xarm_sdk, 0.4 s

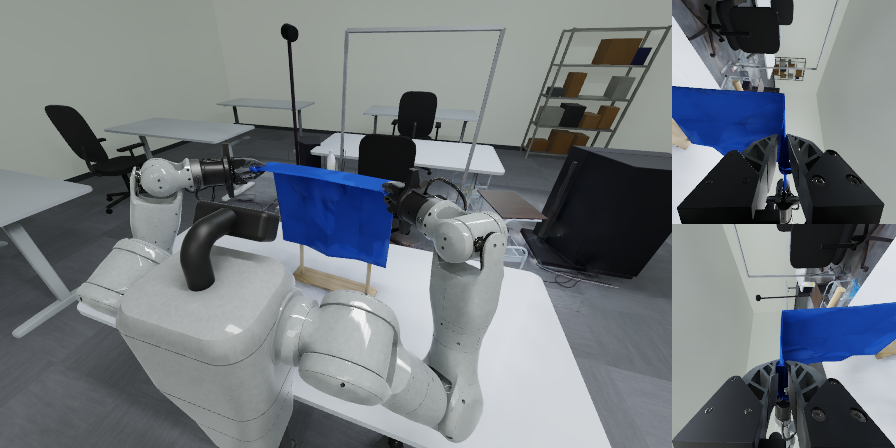R 388 -171 489, 72 69 -7, -11 1 -99, 9. L 424 193 486, 75 -66 -9, 11 -1 99, 9. Camera -225 -255 773, 80 27 -53, 32 -95 0
right.set_servo_cartesian([387.9, -170.9, 488.6, -94.0, 5.0, -46.3])
right.set_gripper_position(98)
left.set_servo_cartesian([424.4, 192.5, 486.4, 95.4, 3.7, 49.0])
left.set_gripper_position(97)

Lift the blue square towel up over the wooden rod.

right.set_servo_cartesian([405.5, -172.8, 476.9, -96.7, 8.0, -46.5])
right.set_gripper_position(0)
left.set_servo_cartesian([441.7, 191.4, 476.0, 98.5, 6.0, 49.3])
left.set_gripper_position(0)
